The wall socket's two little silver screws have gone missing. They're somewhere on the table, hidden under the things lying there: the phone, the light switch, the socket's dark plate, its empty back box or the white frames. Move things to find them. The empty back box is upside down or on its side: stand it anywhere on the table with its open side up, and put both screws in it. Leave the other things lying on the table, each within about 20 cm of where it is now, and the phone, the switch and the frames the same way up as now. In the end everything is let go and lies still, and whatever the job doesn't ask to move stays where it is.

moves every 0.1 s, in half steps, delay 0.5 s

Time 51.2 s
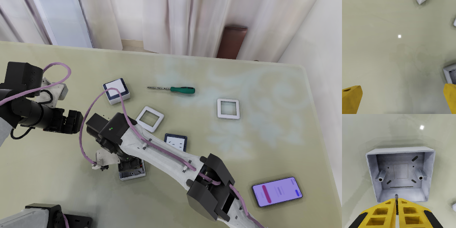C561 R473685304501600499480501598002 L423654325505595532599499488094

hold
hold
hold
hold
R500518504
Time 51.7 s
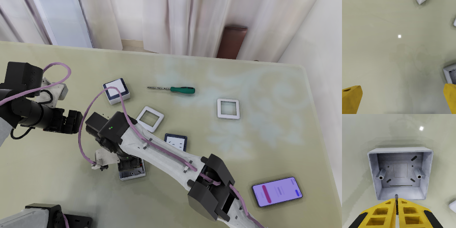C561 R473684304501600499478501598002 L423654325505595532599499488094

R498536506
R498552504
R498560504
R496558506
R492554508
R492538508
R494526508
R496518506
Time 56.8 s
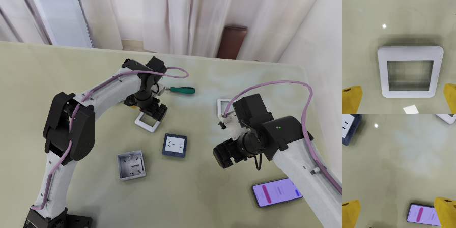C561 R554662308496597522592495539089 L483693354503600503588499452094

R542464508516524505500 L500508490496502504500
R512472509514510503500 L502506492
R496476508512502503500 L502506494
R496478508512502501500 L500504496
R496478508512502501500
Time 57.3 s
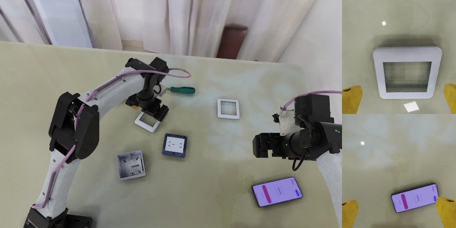C561 R581657307504596527600497494092 L483694353501600500588499452094

R496476508512502501500
R498478508510500502500
R498484508508500500500
R500492506
hold
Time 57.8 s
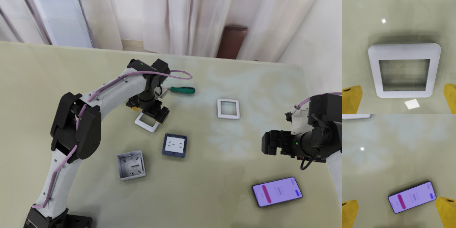C561 R585656307505596528599499487092 L483694352500600499587500451094

hold
hold
hold
hold
hold
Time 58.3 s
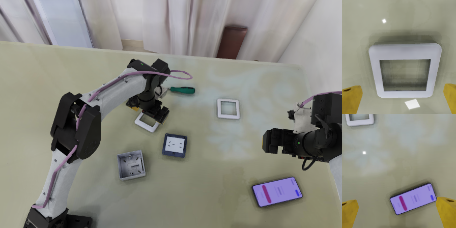C561 R585653308505595532599500486092 L483694352500600499587500451094

hold
hold
hold
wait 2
L504510500
L508522498500502500500
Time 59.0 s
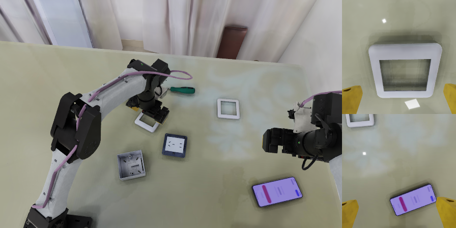C561 R585653308505594533599500486092 L483695352499600499587500451094

L506520498
L506514498
L506510498
L506508498
L504508496
L504508496
L504508496
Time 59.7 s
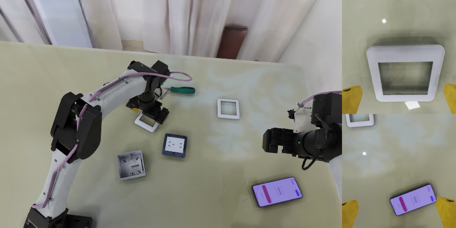C561 R585653308505594533599500486092 L483696352500600499587500451094

L502506498
hold
hold
hold
hold
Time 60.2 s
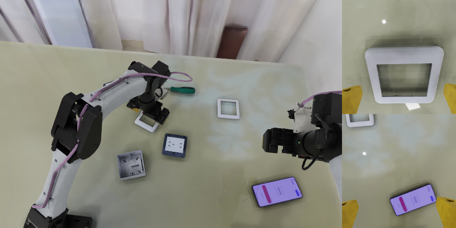C561 R585653308505594533599500486092 L484697352500600499587500451094

L498502500
L500508500
L500512500
L498518500
L500520500
L500520500
L500514502
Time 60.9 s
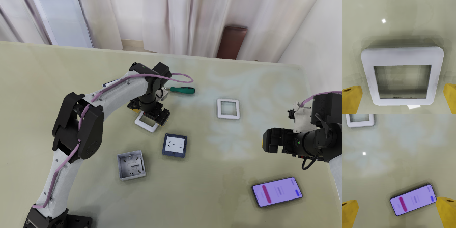C561 R585653308505594533599500486092 L484698351499600499587500450094

L500508502
L500504502
hold
hold
hold
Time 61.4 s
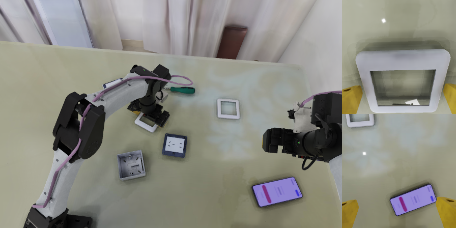C561 R585653308505594533599500486092 L484701351499600499587500450094

L500502500500500500485
L500502500500500500485
L498500500500500500491
L498500500500500500492
L498500500500500500492
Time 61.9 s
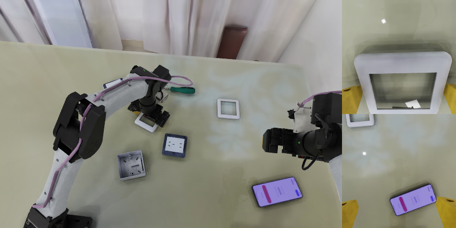C561 R585653308505594533599500486092 L484701351499600499587500450094

L498502500500500500492
L494476498
L488452497
L453444484
L419434470
L382436463
L373440476508500496490
L377450483512502491490
L385460485514504491490
L418488494514506491490
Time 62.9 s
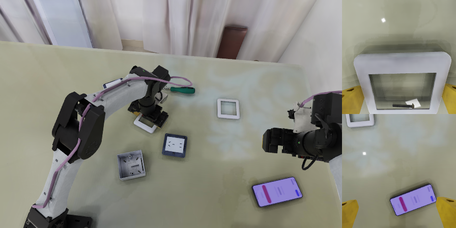C561 R585653308505594533599500486092 L481701349498600497587500450087

L446510504514508493490
L481518517514508493490
L499516522514506493490
L507500524514504493490
L505500518510502494490
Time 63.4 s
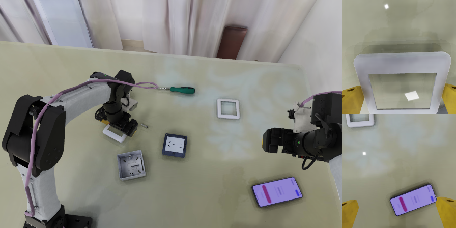C561 R585653308505594533599500486092 L454697338497600492588499453087

L505498516508502494490
L505498514506500496490
L505498514506500496490
L503498512504500496490
L502496510
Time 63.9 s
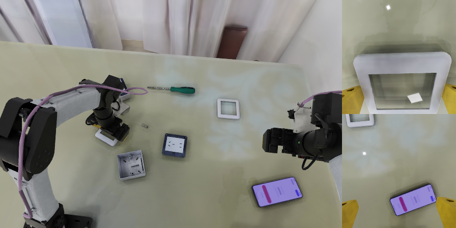C561 R585653308505594533599500486092 L448701337497600495587500450087

L500496506
L500496500
L500496498
L500496498
L500496498
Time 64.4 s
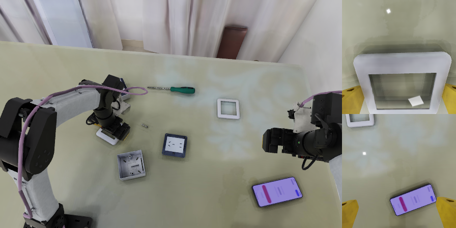C561 R585653308505594533599500486092 L449701339499600499586500450087

L500496498
L500496498
hold
L500496502
L500496504
L502496504
L502498504
hold
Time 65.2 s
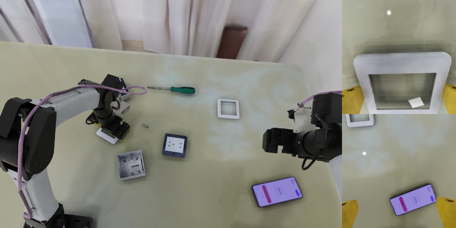C561 R585653308505594533599500486092 L449701339499600498586500450087

hold
hold
L500498502502500500514
L500500502502500500508
L500500502502500500507
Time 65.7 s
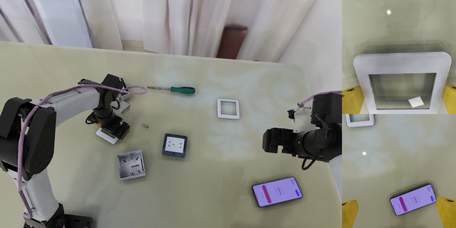C561 R585653308505594533599500486092 L449701339499600498586500450087

hold
hold
hold
L500478500
L500456500
L500438500
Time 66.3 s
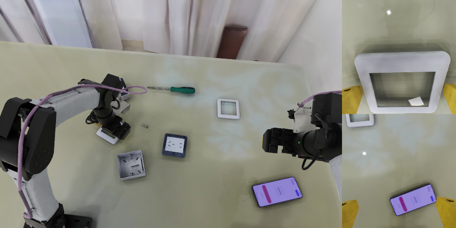C561 R585653308505594533599500486092 L449701339499600498586500450094

L500422500
L510434498502516500492
L520454493500532500492
L534474491498554500481
L546480490496570502485
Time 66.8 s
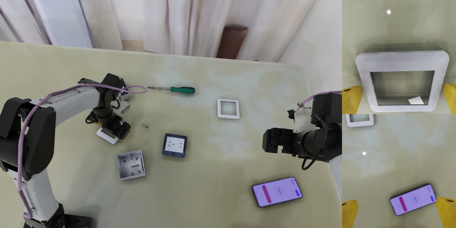C561 R585653308505594533599500486092 L449699340499600498586500450094

L556484494496582502478
L556492496496586502485
L552506492494588504478
L548512490492588506485
L550512492494590504478
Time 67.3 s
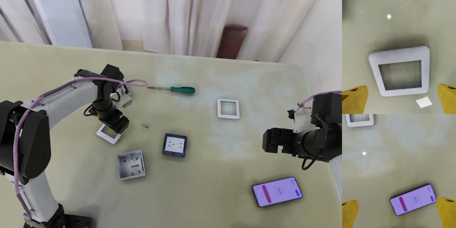C561 R585653308505594533599500486092 L453690342500600501576500435073

L552510496496590504485
L552514494496590504486
L554516494496590504493
L554522494494590504495
L552524494494590504500
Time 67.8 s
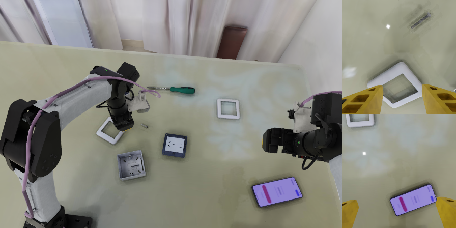C561 R585653308505594533599500486092 L464689343501600501533501406038

L544522492494580504500
L536520490494570504500
L521514487494546504500
L511510487494528504500
L503508486494516504500
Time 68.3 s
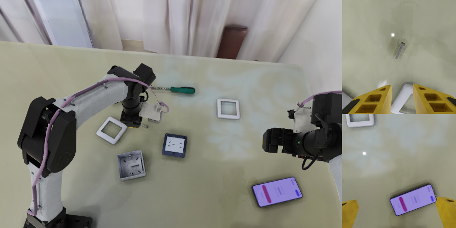C561 R585653308505594533599500486092 L473690344501600501485501401024

L501508488494510504500
L501510488494506504500
L501508486494504504500
L501508488494504502500
L502506490
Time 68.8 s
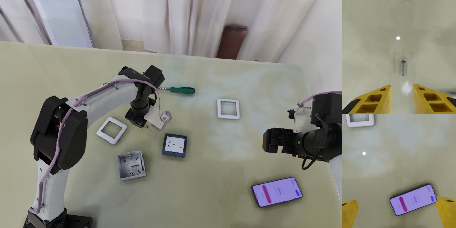C561 R585653308505594533599500486092 L478692345500600501455501411024

L502502496
hold
hold
hold
hold
